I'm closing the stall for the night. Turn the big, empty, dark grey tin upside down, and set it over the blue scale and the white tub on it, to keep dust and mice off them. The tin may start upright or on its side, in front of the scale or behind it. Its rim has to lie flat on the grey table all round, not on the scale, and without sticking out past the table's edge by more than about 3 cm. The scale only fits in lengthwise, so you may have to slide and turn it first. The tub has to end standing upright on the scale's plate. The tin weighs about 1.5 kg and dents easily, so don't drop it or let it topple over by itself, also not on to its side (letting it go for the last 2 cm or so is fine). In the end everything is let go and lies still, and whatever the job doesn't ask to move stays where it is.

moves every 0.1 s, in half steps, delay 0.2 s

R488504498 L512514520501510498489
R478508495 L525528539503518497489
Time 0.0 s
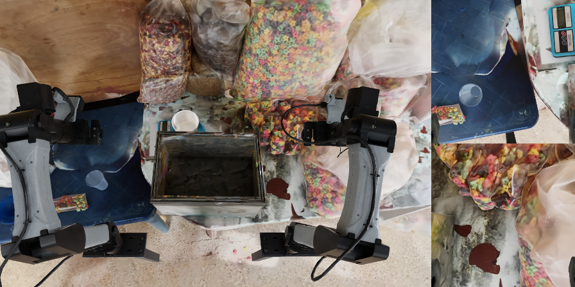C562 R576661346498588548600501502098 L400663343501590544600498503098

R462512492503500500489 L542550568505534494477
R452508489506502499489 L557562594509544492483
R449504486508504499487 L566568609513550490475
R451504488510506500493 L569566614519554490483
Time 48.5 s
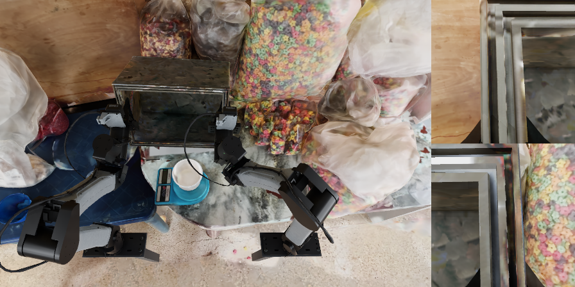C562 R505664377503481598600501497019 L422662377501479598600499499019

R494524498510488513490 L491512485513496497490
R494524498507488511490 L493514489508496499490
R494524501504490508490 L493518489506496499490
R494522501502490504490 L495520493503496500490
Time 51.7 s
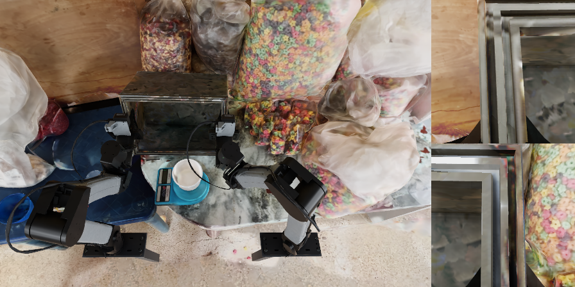C562 R505678378500486599600497500019 L422678377500487599600499500019

hold
R502510494493500499508 L499514494493500502508
R505518488489502501500 L500524490489500501500
R504528480483502499500 L501534480483500502500
R509536474478506498500 L504540473477502497500
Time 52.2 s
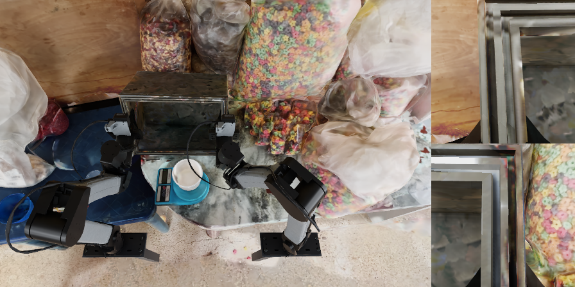C562 R505678378499486599600498501019 L422678377499487599600500501020

R514546467475508495500 L508550465474504494500
R518558466471512494500 L512562463469506493508
R521570465469514493500 L515574466465506492500
R525582466466516490500 L515588466461506491500
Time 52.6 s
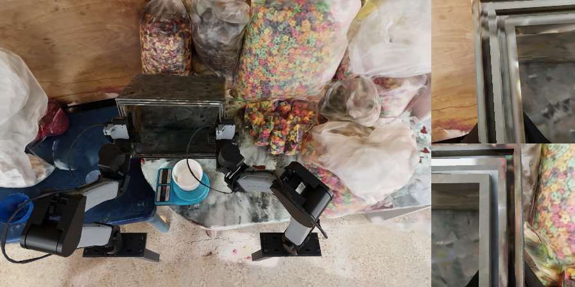C562 R503678374493490599600500507020 L420678373497489599600503504021

R528594469465518489500 L515598469458506488500
R530606470462518487500 L514612470453506487500
R531614471460520483500 L516618471449506486500
R531622471456520482500 L516628471445506485500
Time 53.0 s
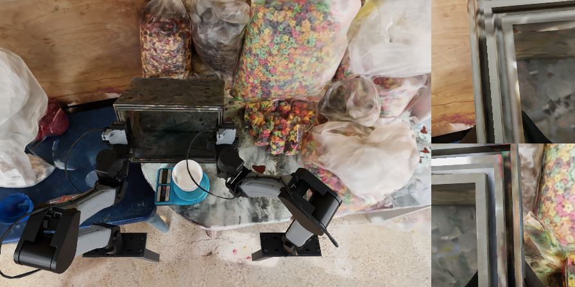C562 R502679369491495599600504509020 L420679369496492600600505504021

R532624474454520480508 L517628473442506486500
R535624477453520479500 L519628474439506486500
R535618482457520477500 L521624478442506486500
R536614488463520475500 L520620482446508487500
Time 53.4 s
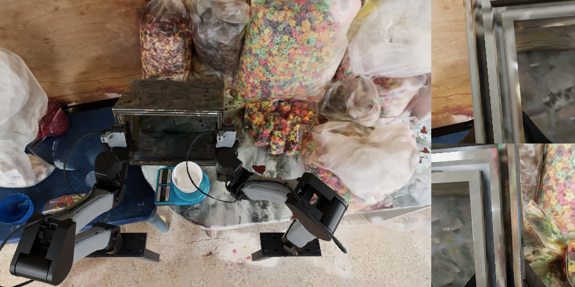C562 R501681366490501600599507510021 L419680366495497600600505505021

R536608494468520473534 L520614485451508488534
R536606494469522475534 L520612488453508487534
R535600495473520470519 L519600487458506481519
R535588495477520468500 L516582487465502476500
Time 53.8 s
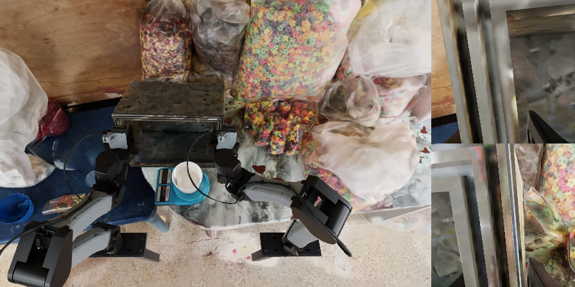C562 R501683365490507599599510510035 L419683365496503600600508504035

R532576495481518466500 L512574489471500476500
R534556494486516470500 L505562491476498475500
R533534478475512477500 L505542475467496478500
R534522465466508482500 L511522462461494478500
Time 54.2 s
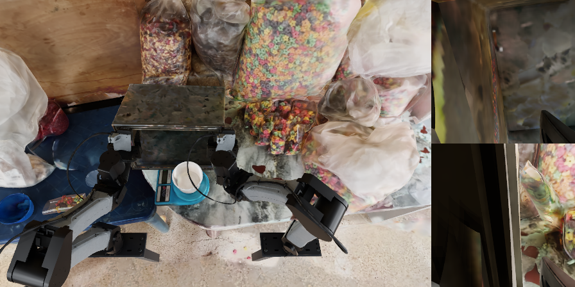C562 R502691364493515599600506506055 L422691364499514599599510499054

R527506468469506487500 L508508465466494482500
R520484470473504496500 L503500468467490483500
R514484470474502497500 L501508470466490488500
R513488469474502497500 L503506468468490489500
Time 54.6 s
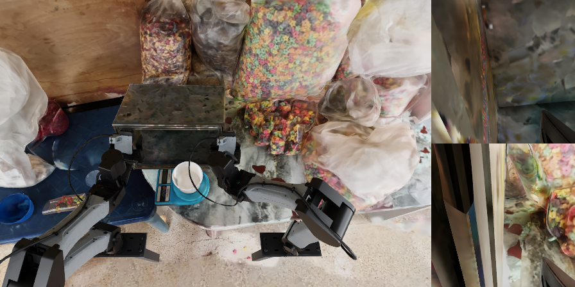C562 R506696361498528596600498502055 L424693360502526597600506497054

R511486470477500499500 L503502471473492488500
R509486479483500502500 L502500478480492486500
R507486482476500501500 L502498481473492486500
R507486485467500499500 L501496483465492486500
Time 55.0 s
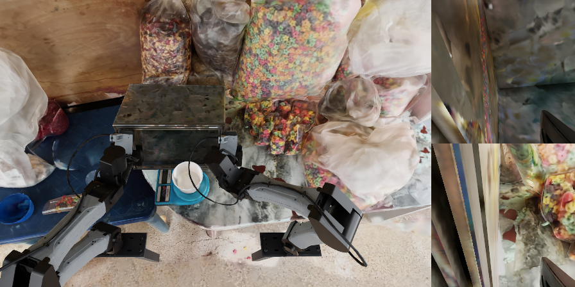C562 R507696357500540592600497501055 L424694356499541591600507498054

R507484485459500500500 L500494484457492486500
R508490484453500500500 L500496484455492486500
R514504480449500496500 L502500481452492486500
R516516477444500493500 L502504478450492485500
